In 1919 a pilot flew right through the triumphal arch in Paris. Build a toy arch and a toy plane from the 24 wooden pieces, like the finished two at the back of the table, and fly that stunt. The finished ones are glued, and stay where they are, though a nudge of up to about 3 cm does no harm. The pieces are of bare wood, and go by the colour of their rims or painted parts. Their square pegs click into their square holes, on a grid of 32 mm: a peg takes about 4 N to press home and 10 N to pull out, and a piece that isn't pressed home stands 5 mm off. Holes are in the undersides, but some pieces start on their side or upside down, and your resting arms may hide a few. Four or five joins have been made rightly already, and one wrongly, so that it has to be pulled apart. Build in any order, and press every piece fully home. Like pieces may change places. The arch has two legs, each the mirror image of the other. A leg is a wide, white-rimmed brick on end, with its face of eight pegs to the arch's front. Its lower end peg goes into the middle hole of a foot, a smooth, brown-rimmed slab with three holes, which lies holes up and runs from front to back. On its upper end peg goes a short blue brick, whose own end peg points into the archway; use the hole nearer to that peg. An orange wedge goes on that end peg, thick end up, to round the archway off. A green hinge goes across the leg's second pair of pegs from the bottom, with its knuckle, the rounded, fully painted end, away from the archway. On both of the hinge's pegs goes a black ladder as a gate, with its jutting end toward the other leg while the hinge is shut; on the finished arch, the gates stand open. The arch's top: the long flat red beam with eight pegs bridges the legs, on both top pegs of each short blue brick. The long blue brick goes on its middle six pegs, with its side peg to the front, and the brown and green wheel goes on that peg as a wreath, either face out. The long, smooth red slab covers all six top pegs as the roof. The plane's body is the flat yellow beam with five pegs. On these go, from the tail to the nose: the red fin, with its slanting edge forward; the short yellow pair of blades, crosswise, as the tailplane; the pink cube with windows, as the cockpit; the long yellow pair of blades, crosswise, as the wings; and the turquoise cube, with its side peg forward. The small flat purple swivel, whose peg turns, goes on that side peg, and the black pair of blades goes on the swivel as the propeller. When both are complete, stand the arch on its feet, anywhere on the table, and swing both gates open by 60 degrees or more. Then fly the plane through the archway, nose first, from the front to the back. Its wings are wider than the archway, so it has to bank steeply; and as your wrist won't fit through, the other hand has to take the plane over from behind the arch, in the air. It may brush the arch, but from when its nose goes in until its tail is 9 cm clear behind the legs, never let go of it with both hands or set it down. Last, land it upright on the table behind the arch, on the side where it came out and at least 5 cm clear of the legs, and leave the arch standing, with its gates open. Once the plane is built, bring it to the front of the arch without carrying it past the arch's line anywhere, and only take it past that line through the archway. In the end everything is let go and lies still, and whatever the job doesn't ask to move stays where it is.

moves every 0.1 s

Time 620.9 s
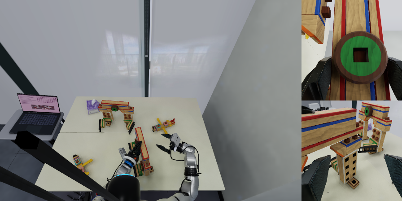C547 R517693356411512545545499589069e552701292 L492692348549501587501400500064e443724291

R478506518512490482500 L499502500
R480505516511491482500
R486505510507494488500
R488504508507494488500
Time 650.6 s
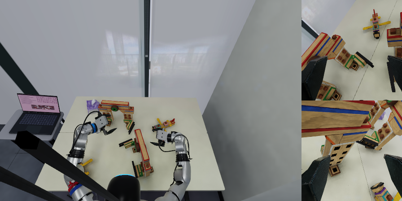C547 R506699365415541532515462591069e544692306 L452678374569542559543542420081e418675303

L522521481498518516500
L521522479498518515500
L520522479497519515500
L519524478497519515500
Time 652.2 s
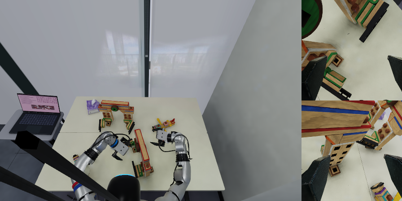C547 R506699365415541532515462591069e544692306 L471712339549586487440523423081e422679307

L503521481498513508500e503494502
L502519486497509505500
L501517489497506503500
L502514491498506503500
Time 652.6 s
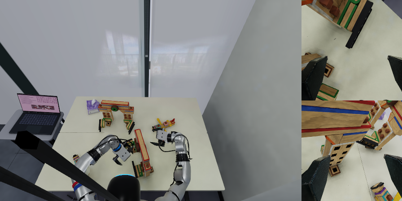C547 R506699365415541532515462591069e544692306 L471719334541589479430516430081e423679308

L502512493499505503500
L501511495500504502500
L500510496500503502500e502494501
L500508496499503502500e503492501
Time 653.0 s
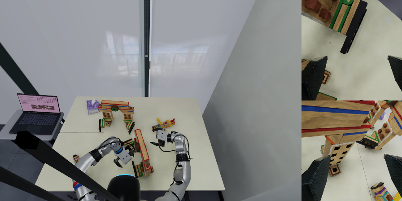C547 R506699365415541532515462591069e544692306 L472722332538590477426515434081e424679308

L500508495498502502500
L501509495498502501500
L502505497
L501503499
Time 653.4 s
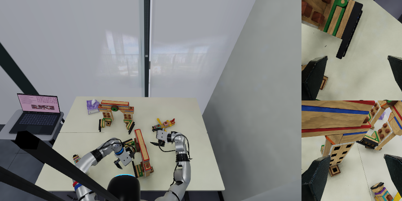C547 R506699365415541532515462591069e544692306 L472724330536590475424512436081e424678308

hold
hold
hold
hold
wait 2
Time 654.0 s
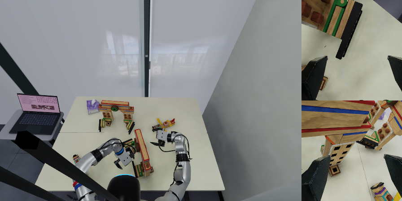C547 R506699365415541532515462591069e544692306 L472725330536590474424512436081e424678308

hold
hold
L502510500501500500500
L504519500502500500500
L505523499
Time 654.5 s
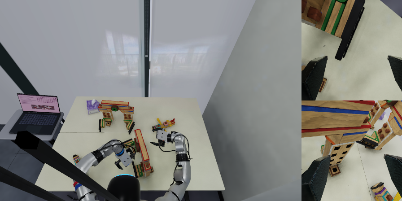C547 R506699365415541532515462591069e544692306 L473729331536590476424513436081e425680309

L505521498502500500500
L504517498
L503514498
L498508497
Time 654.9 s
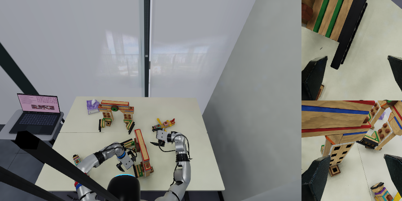C547 R506699365415541532515462591069e544692306 L474735330536590477424514436081e425682309

L493504496
L487501493
L485500490
L482500483
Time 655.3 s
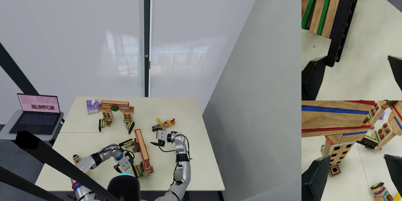C547 R506699365415541532515462591069e544692306 L470735328537590478425514435081e421682306

L481501478
L483501473
L486502471
L491502468
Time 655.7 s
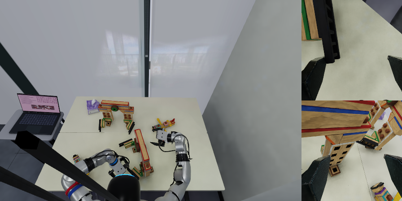C547 R506699365415541532515462591069e544692306 L464735320537591479425515435081e414680300

L494502466
L499502466
L501503468
L502503475
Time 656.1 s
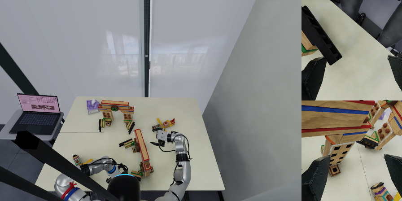C547 R506699365415541532515462591069e544692306 L463735311537591479425515436081e410678295

L503502480
L504502482
L504502483
L502502489
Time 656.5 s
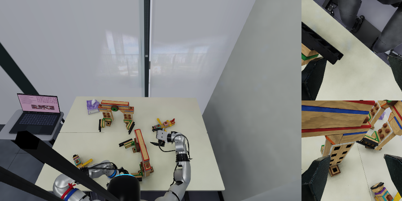C547 R506699365415541532515462591069e544692306 L465735305537590478425515436081e410678294

L501501491
L501501491
L501501490
L501501492
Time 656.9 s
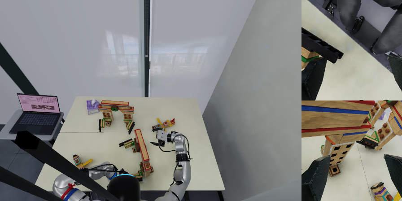C547 R506699365415541532515462591069e544692306 L466735304537591479425515436081e409678294

L500501494
L498501499
L497501502
L497501503
